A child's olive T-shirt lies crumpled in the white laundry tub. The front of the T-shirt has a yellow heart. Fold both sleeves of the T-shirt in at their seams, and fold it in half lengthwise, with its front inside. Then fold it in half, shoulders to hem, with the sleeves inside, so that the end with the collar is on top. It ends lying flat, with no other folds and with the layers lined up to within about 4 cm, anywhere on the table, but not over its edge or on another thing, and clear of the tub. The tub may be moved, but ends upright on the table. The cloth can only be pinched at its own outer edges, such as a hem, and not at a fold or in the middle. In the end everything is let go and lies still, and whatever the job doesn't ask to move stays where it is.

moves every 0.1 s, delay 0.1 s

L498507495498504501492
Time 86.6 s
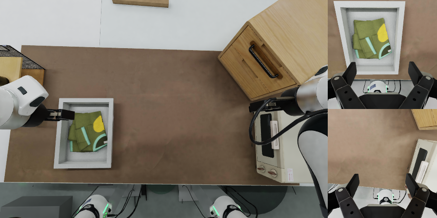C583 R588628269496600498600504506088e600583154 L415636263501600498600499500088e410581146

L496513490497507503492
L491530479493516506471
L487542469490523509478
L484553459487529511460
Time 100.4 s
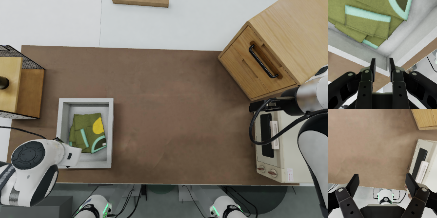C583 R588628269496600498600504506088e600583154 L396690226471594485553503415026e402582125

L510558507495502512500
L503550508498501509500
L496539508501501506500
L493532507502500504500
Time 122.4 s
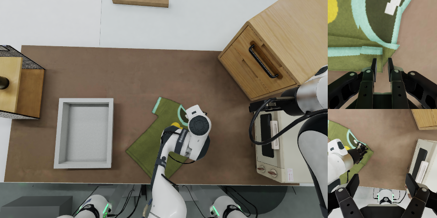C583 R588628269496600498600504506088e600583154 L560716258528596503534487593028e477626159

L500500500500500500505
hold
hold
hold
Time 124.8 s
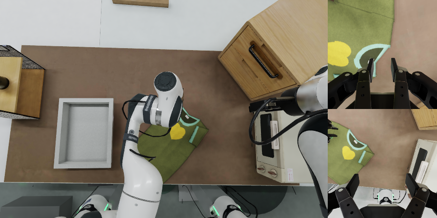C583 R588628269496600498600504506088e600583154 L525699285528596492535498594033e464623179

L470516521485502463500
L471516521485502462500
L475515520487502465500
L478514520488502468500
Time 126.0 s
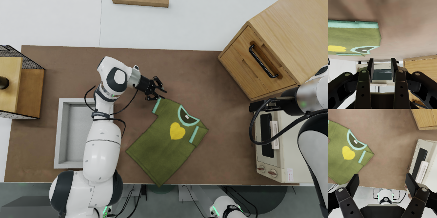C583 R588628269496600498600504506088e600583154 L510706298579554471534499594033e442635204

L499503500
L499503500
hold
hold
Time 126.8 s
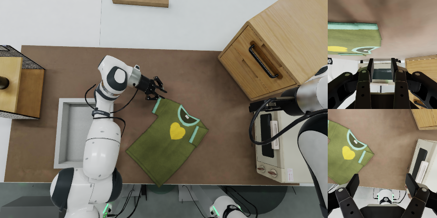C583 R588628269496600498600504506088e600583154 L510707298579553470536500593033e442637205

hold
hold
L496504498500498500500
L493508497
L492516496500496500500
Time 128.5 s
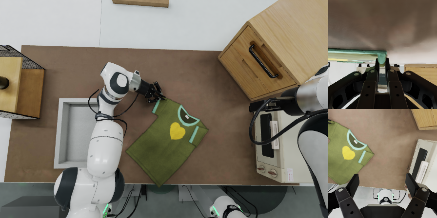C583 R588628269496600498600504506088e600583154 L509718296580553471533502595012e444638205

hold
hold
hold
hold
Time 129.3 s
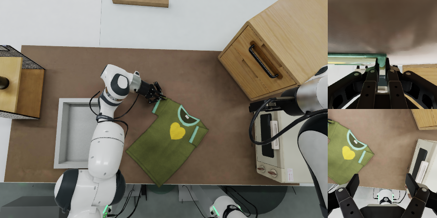C583 R588628269496600498600504506088e600583154 L509718296580554474531500595012e445637204

hold
L500497499502501504490
L501495499504500508490
L502492498509500519490
L503488495512500528490
L504485492515499536490
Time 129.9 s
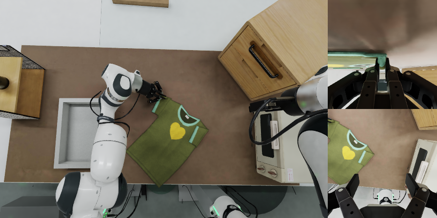C583 R588628269496600498600504506088e600583154 L510717297575562477531497595012e448634200

L505483491517497540490
L505485490518495541490
L504488490519494541490
L503493491520494541490
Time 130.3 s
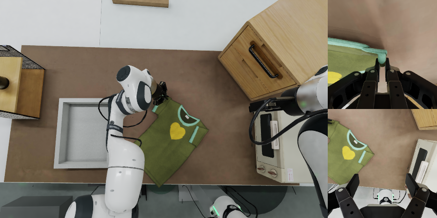C583 R588628269496600498600504506088e600583154 L513712296546589494532490594012e461626185

L502496493520493541490e547516447
L503498495521492541490e546530451
L503501500523491541490
L504505503526492542490
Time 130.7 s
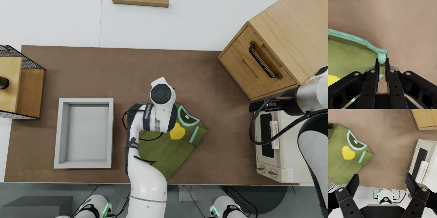C583 R588628269496600498600504506088e600583154 L516708290510599514533484593012e473626168

L505507505528492543490
L507508508529494543490
L508508509530495543490
L508510508531496543490
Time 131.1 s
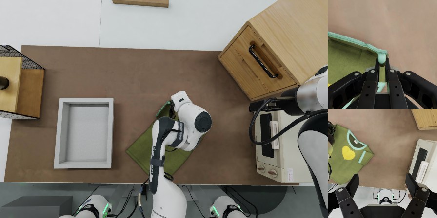C583 R588628269496600498600504506088e600583154 L518708288473589537536474590012e483639156

L506511506530496543490
L506512505530497542490
L506513504529497541490
L504512504525498534490
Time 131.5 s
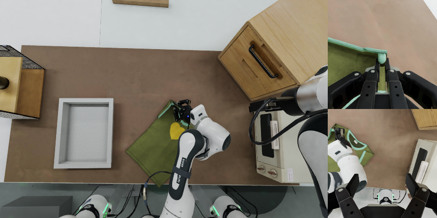C583 R588628269496600498600504506088e600583154 L520708287444560557546466582012e487658153

L503512505520498527490e489542532
L504508503514498518521e490522530
L507503499508498509521
L507500498504498503521
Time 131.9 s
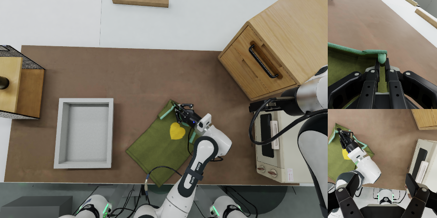C583 R588628269496600498600504506088e600583154 L522711287432533566556464575016e486670156

L505499498503497501511
L501502497502497501500
L499504498502497500500
L498505499502497500500
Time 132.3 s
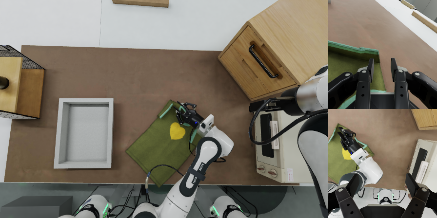C583 R588628269496600498600504506088e600583154 L524709287432530567557464574032e485670159

L497506498502497500500
L499506499
L502505499
L503502498
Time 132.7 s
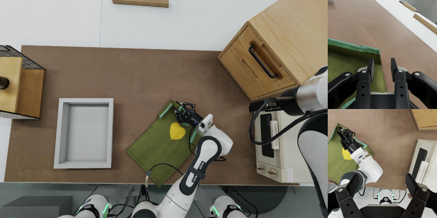C583 R588628269496600498600504506088e600583154 L522711287430529565555463575032e485670160

L503500498
L502500498
hold
hold
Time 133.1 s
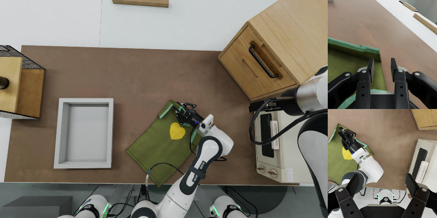C583 R588628269496600498600504506088e600583154 L524711286430529565555462575032e485670161

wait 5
L502497497
L507493493
L514487485497502500500
L521482477495504499500
L522480468488508496500e513460456
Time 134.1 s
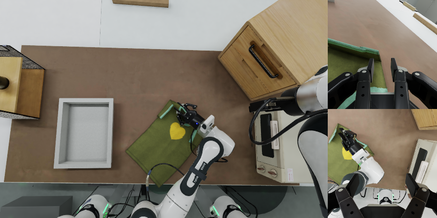C583 R588628269496600498600504506088e600583154 L526709284431530566555463575032e485667158

L520481462482512494500e514445441
L513486459473517491500
L505491458467521488500
L497496457463523487500
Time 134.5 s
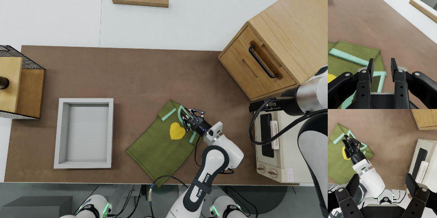C583 R588628269496600498600504506088e600583154 L534702275443546568564473572032e487654146

L492501455460524485500
L492504454459524484500
L494503454459525483500e462409487
L497500454460525482500
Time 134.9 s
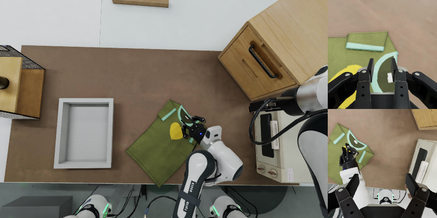C583 R588628269496600498600504506088e600583154 L534701265459570558576490565032e483634137

L499496456461526481500
L501494457462526480500
L503492459463526480500
L502493460466527482500
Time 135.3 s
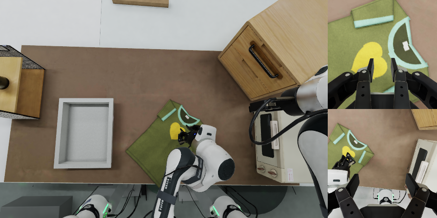C583 R588628269496600498600504506088e600583154 L533701252481593533589502546032e473613139

L501494458470529485500
L501499454477533490500
L501504450483536493500
L501510446490539495500
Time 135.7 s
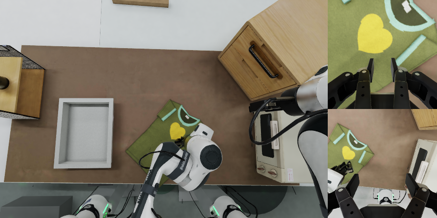C583 R588628269496600498600504506088e600583154 L534699239496600508599502516032e462602145

L499514445494542497500e477480484
L497516447497543497500e477480482
L495516450500544497500
L493515458501540497500
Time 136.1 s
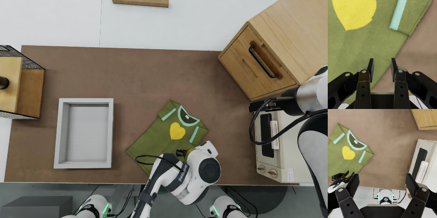C583 R588628269496600498600504506088e600583154 L536703220499600499596501473032e455597142

L492513464501536497500
L492509476501527497500
L492507486501520497500
L492504497501512497500
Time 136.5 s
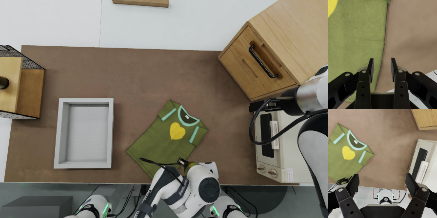C583 R588628269496600498600504506088e600583154 L536706206498600499581500441032e450593139

L493503505502506497500
L494503510502502497500
L495503512502501497500
L495503512502500498500
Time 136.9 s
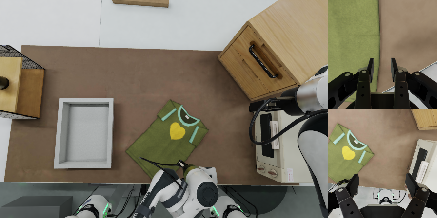C583 R588628269496600498600504506088e600583154 L536706203499600498576499435032e448591139

L495503512502500498500
L495503511
L496501509
L498500505
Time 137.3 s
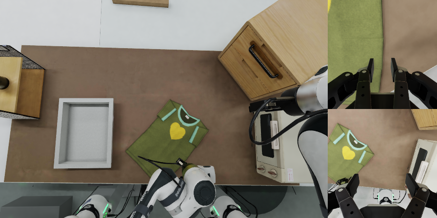C583 R588628269496600498600504506088e600583154 L534707206501600500576499435032e448591139

hold
L502500498
L502500498
L502500498
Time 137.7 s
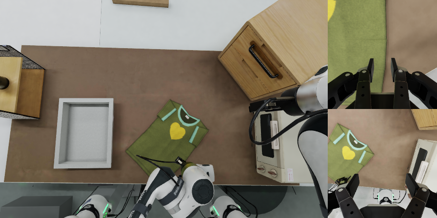C583 R588628269496600498600504506088e600583154 L534707206501600500576499434032e448591139

hold
hold
hold
L501504500
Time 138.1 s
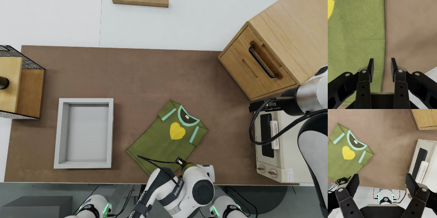C583 R588628269496600498600504506088e600583154 L534707206501600500576499434032e448591139

L501508500
L500517500
L500525501
L501532502
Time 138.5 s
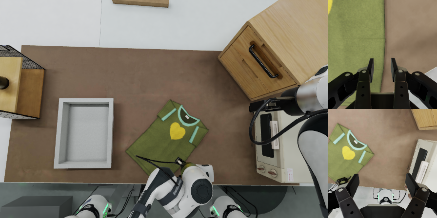C583 R588628269496600498600504506088e600583154 L534708205502600499576498435032e448591139

L501536503
L502532504
L502527505
L503518506501501501468
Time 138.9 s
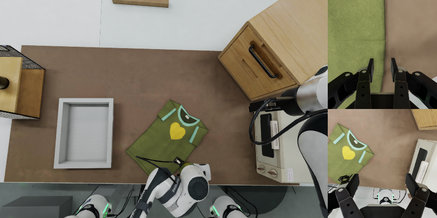C583 R588628269496600498600504506088e600583154 L534717205502600499576498435032e451593138

L503511506501501501468
L503507505500501500469
L503506504500501500485
L503506504500501500489
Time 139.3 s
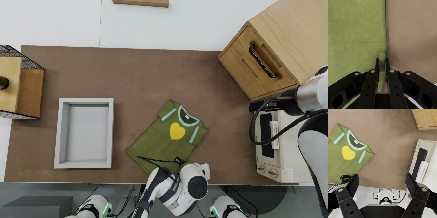C583 R588628269496600498600504506088e600583154 L534718205502600500576498435012e453594138

L503506504500501501489
L503505504500501501489
L503503504
L503502503
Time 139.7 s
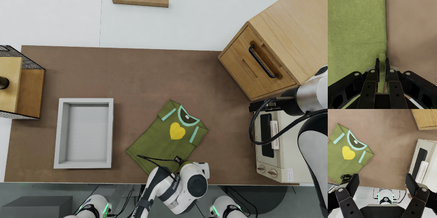C583 R588628269496600498600504506088e600583154 L534720205502600499575498434011e453595138

L503500502
hold
L500494500497500497490
L498489500494500493490
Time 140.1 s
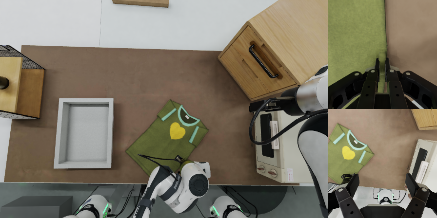C583 R588628269496600498600504506088e600583154 L535720206502600500575499434011e454596139

L493476502486500485490
L490462503480500477490
L482447505474500471490
L474437505470501467490
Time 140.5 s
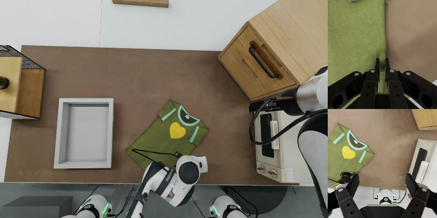C583 R588628269496600498600504506088e600583154 L535715211519597485574476437011e450594144

L467432507469501465490
L463432509469501465490
L457439514471502466490
L453446520472502468490
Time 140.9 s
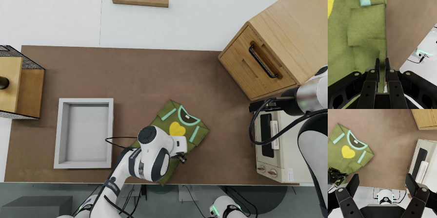C583 R588628269496600498600504506088e600583154 L527699217546580461561440449011e441590153

L450460529476502472490e509517537
L448473536479502476490e521528546
L448496541484503483490
L449513543487503488490
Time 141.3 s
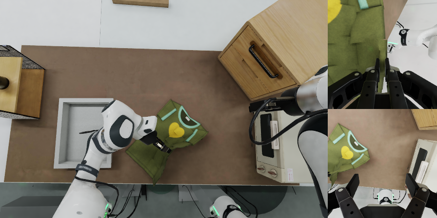C583 R588628269496600498600504506088e600583154 L509685229568547444536412469011e439594166

L450528542491504493490
L451537541493504496490
L456543536496504500490
L460545533498504502490
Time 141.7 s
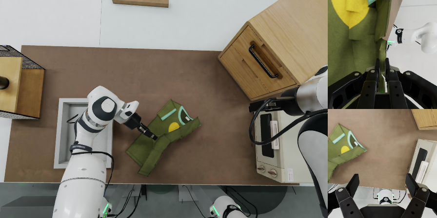C583 R588628269496600498600504506088e600583154 L495693242571540442530408474011e444605180

L470537523499504503490
L479527516499504503490e507532524
L489512506498504502521e506521514
L495501501498504501521
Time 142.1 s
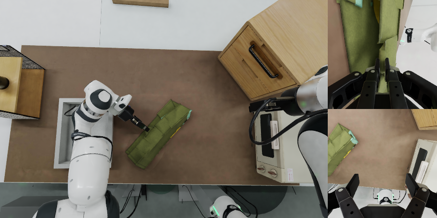C583 R588628269496600498600504506088e600583154 L486707251570541442532409473011e445615191

L497494497498503501521
L497491496498503501511
L496490495498502501500
L495491495497502501500
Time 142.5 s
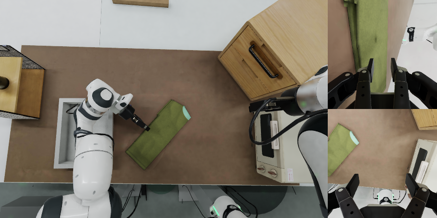C583 R588628269496600498600504506088e600583154 L486708252569541441531409473032e446618192

L496493495
L497497496
L499500497
L500501497
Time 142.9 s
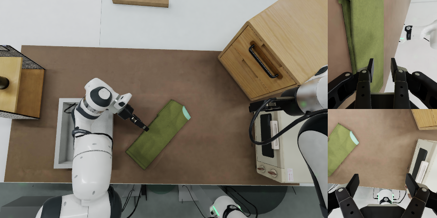C583 R588628269496600498600504506088e600583154 L485706251569540440530408474032e446618192

L500501497
L499501498
hold
hold
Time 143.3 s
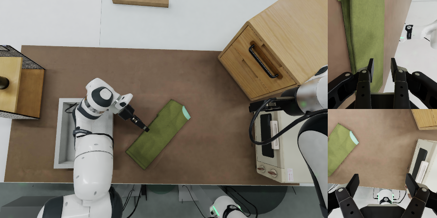C583 R588628269496600498600504506088e600583154 L485706250568541439532409474032e446618192

hold
hold
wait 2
R495506501500498500495 L496496504
R490511502500497500495 L493492507
